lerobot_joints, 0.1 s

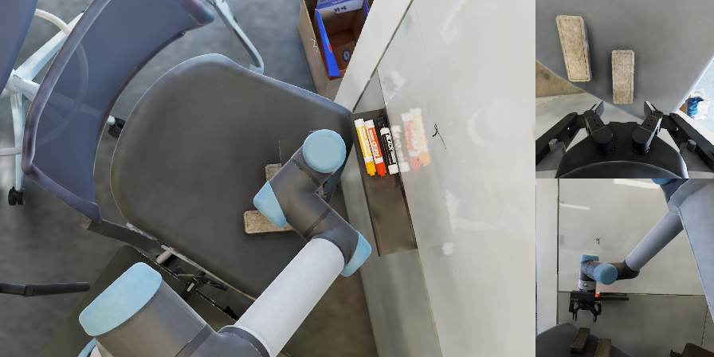R joints -187 -66 109 -136 -89 -139, 586 71 45, 5 2 -100, 74 67 5, 78. Camera 349 25 1410, 11 8 -99, 60 -80 0
{"j1.pos": -186.8, "j2.pos": -65.6, "j3.pos": 108.6, "j4.pos": -135.6, "j5.pos": -88.9, "j6.pos": -138.6, "grip.pos": 92}

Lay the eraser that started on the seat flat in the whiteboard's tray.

{"j1.pos": -186.7, "j2.pos": -64.7, "j3.pos": 109.1, "j4.pos": -137.0, "j5.pos": -88.9, "j6.pos": -138.6, "grip.pos": 90}
